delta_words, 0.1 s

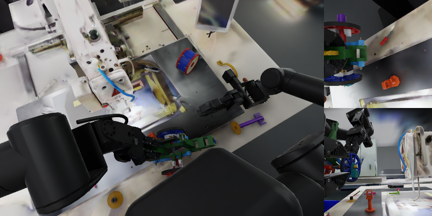R 147 610 248, -93 -10 -36, -7 99 -7, 28. L -18 549 94, 49 87 3, -14 4 99, 16. Camera 757, 0 92 39, 100 0 0

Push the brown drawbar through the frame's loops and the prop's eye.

R right 23 up 7 away 8 tipright 1 open 1 L left 14 up 67 near 4 tipnear 1 ccw 2 tipleft 5 close 16
